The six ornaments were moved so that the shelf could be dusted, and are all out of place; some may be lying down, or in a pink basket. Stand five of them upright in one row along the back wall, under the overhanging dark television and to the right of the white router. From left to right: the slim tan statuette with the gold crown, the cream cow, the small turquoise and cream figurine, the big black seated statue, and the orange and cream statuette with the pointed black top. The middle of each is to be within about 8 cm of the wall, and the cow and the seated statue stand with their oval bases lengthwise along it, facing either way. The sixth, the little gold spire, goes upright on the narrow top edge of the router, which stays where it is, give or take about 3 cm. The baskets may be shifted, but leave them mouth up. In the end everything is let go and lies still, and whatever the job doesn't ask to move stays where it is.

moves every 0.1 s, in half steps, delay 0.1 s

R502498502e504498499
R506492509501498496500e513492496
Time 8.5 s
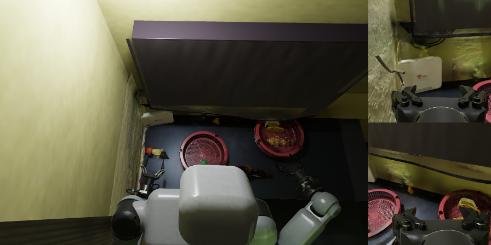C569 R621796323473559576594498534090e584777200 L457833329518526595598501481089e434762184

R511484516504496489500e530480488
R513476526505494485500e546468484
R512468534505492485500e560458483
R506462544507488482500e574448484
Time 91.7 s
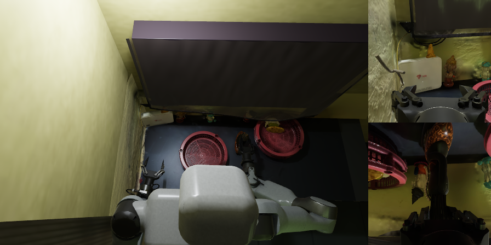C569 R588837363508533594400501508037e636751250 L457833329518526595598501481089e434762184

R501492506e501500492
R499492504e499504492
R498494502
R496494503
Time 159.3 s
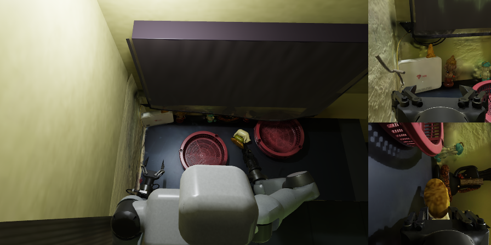C569 R591868359478533592498406534040e626755280 L457833329518526595598501481089e434762184

R498484511511482470490
R500484510509482470490
R502486512510484468490
R502484512510484468490
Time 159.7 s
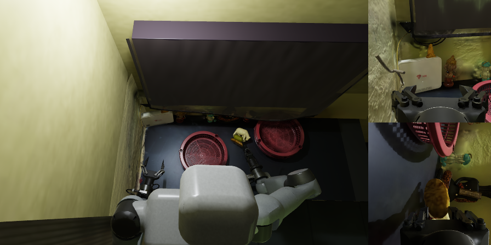C569 R591866360474533591475407527040e627753282 L457833329518526595598501481089e434762184

R497488509510484468490
R498486511511484470490
R496488509511484470490
R496488511513484469490
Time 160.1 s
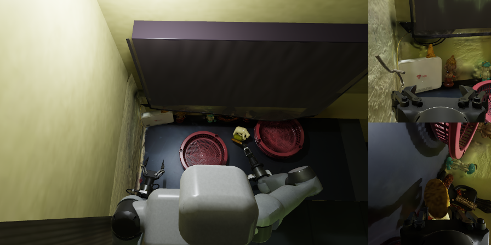C569 R591864361472533590448416514040e627751285 L457833329518526595598501481089e434762184

R496490511513484471490
R496490511515484469490
R498492511515484469490
R496494509515482471490
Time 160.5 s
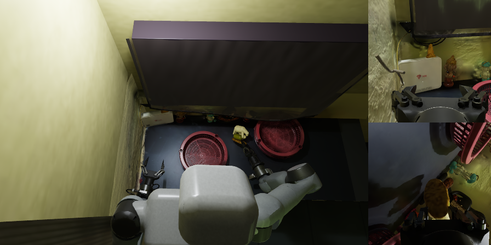C569 R590863363468531590432427501040e627751284 L457833329518526595598501481089e434762184

R512492510517488470490
R527496505519492470490
R527498503519490470490
R519504503517488470490
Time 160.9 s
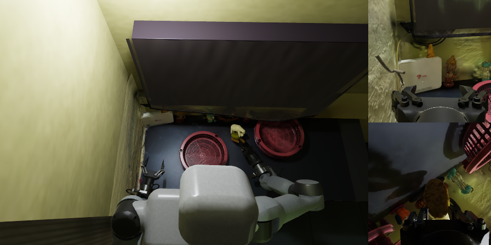C569 R588862364463527589419444483040e630756268 L457833329518526595598501481089e434762184

R511504504517488472490
R507504507517488472490e480542445
R507508503513494479490
R511510502508498488490
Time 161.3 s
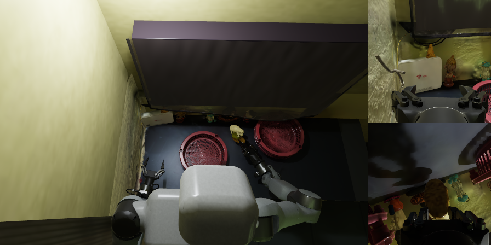C569 R589862365459525588412465468040e628762258 L457833329518526595598501481089e434762184

R502512500506494489490
R501510504506496489490
R503508504506498491490
hold
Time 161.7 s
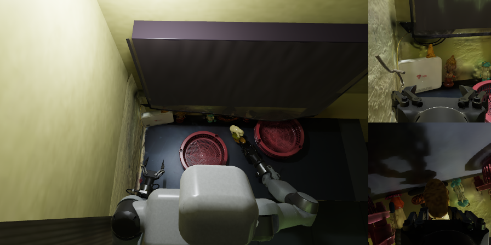C569 R589865366457525587411474464040e625766255 L457833329518526595598501481089e434762184

hold
hold
hold
R501504494496498499490
R502510487491498496490
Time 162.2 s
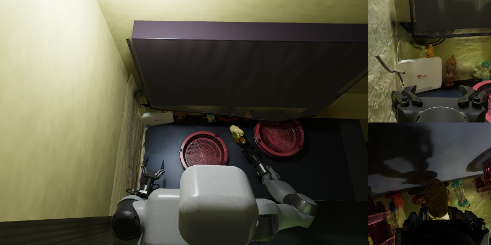C569 R589865365457525587410475463040e625767254 L457833329518526595598501481089e434762184

R504508487491498496490
R503508485493496497490e504496479
R503512483491496496490e501500473
R505516483491500497490
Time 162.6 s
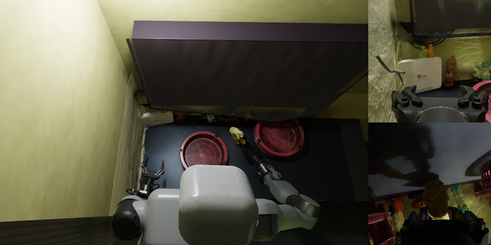C569 R590866364456530585410476462040e626765252 L457833329518526595598501481089e434762184

R503520481489500498490
R502526477487498496490
R502526479487498496490
R502528477487498494490e501498486
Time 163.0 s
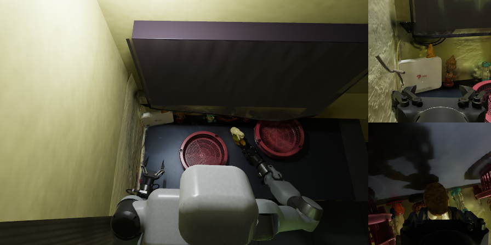C569 R590869361456536583410476463038e627764250 L457833329518526595598501481089e434762184

R500524480489496494463e501500484
R503522481489498498463
R501522484489498498464
R499520486489498496490
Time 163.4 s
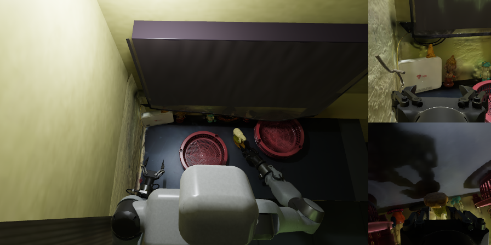C569 R591871359456541580410476463035e628764249 L457833329518526595598501481089e434762184

R500520488491498496490
R499512492494498499467
R499512492494498499467
R501514492493500497467e498502490
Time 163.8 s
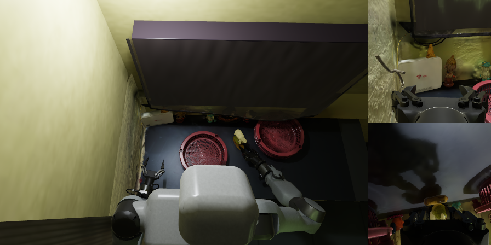C569 R590874358456545577410475463033e628763249 L457833329518526595598501481089e434762184

R500514490493498497490e498504490
R498514490493500497490
R498514490493500497490
R499510492
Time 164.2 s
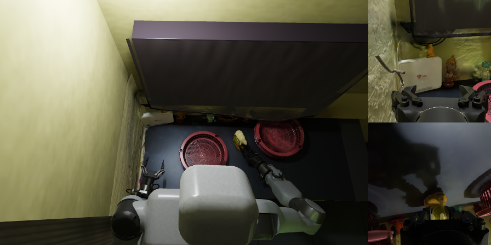C569 R590876357456549576410476464031e628763248 L457833329518526595598501481089e434762184

R499508492
R499508492
R499508492
R499508492
R499508492
R499506494
R499506494
R499506496
R499504496
R499504496498498500540
R499504496498498500540
